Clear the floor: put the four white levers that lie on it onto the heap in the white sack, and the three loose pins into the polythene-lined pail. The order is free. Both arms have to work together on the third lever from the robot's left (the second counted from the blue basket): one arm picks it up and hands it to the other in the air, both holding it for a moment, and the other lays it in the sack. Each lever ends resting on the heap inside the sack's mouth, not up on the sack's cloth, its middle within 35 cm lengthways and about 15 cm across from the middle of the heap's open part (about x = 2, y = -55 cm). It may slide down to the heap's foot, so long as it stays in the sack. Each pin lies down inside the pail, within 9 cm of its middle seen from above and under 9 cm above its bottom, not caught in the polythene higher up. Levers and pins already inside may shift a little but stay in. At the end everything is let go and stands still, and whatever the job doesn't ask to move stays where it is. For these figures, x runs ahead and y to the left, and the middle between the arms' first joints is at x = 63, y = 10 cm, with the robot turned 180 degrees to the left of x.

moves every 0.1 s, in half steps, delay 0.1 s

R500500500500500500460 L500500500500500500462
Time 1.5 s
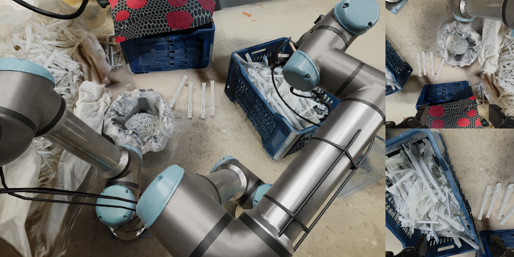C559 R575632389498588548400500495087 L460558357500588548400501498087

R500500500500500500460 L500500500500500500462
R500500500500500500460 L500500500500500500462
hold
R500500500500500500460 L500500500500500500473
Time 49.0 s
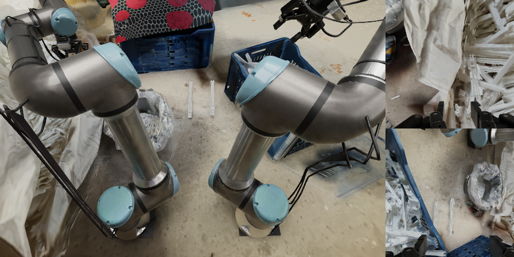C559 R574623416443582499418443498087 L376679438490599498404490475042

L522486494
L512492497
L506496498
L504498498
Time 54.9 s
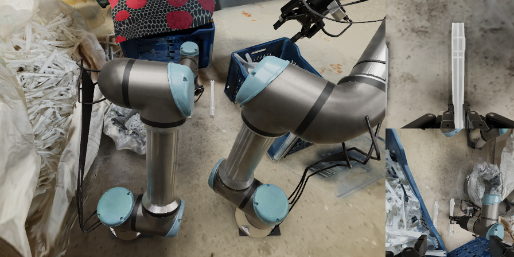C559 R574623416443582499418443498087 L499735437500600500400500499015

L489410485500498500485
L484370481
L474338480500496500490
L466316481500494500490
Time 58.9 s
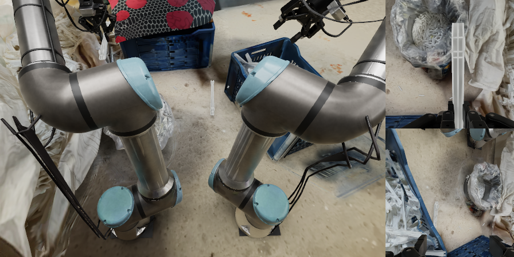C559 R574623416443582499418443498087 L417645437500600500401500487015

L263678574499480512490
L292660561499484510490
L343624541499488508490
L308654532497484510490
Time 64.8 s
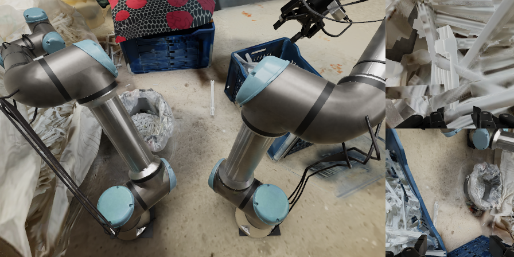C559 R574623416443582499418443498087 L345706444487599495407486467042

L583376487502506498500
L609372481502510498500
L630376475502514496500
L606408477502512496500
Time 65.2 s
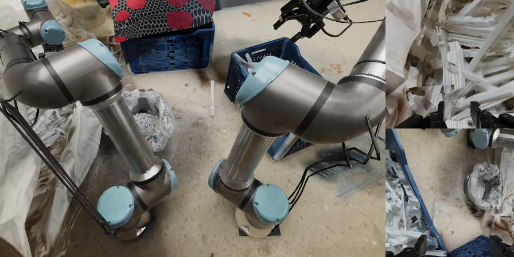C559 R574623416443582499418443498087 L353693443488599496406487469041

L614412475502512496500
L612420475502512496500
L616418472500512496500
L604428475500510496500
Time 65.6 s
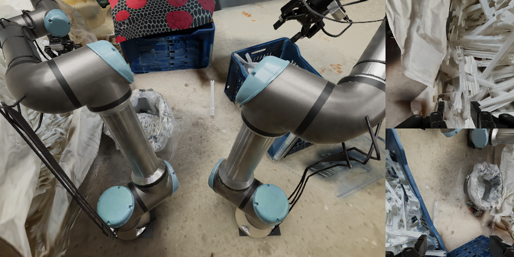C559 R574623416443582499418443498087 L367682440489599497404489474041

L589440479500508498500
L563458485
L539474491
L522484494
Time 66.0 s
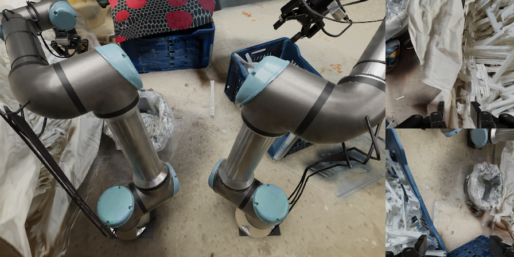C559 R574623416443582499418443498087 L378674438490599497403490477041

L512492497
L506496498
L504496498
L504498498
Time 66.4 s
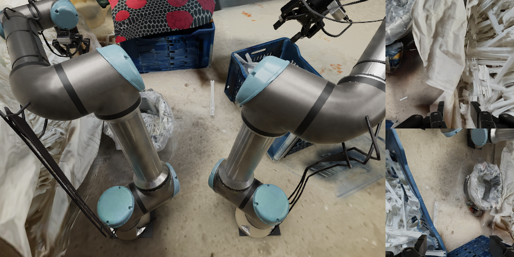C559 R574623416443582499418443498087 L380673438490599497403490478041

hold
hold
hold
hold
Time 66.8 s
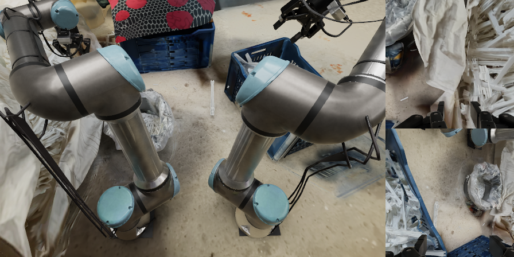C559 R574623416443582499418443498087 L380673437490599497403490478041

hold
L515508513500502498500
L565528539502504498500
L643558575502508496500
L738596607504514496500
L712588591502512496500
L789612597503516494500
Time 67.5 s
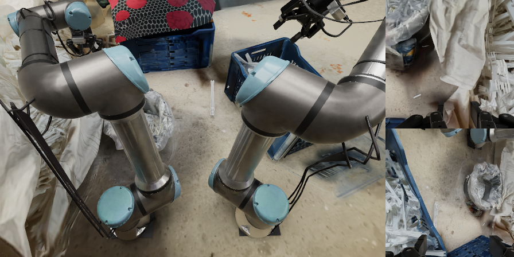C559 R574623416443582499418443498087 L394678445491600499402491481041

L724588568502512496500
L804614563502516494500
L738590543502512496500
L823618528502516494500
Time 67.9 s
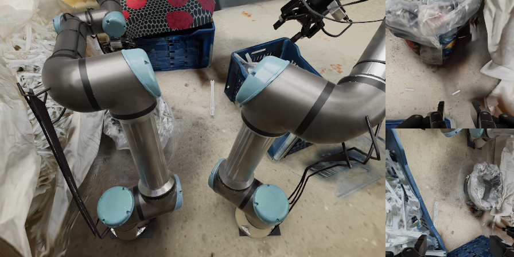C559 R574623416443582499418443498087 L425689455493600500401493486041

L754594515500512494500
L691572506500510496500
L755594483500512494500
L699574482500510496500
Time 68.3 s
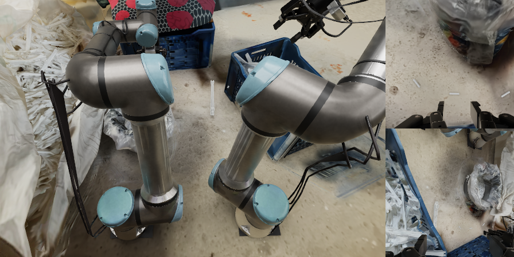C559 R574623416443582499418443498087 L457700457495600501400496492041

L787604452498514494500
L727584457498510496500
L779604427498514496500
L712580439498510496500
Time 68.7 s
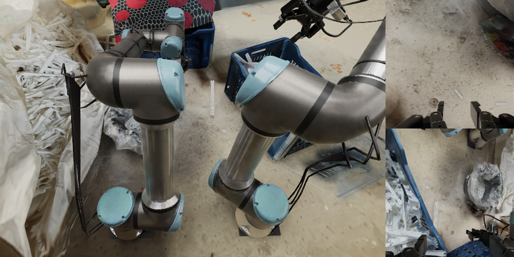C559 R574623416443582499418443498087 L486710454497600501400498497041

L738590414498512496500
L727588403498512496500
L676570419498510496500
L641558430498508498500
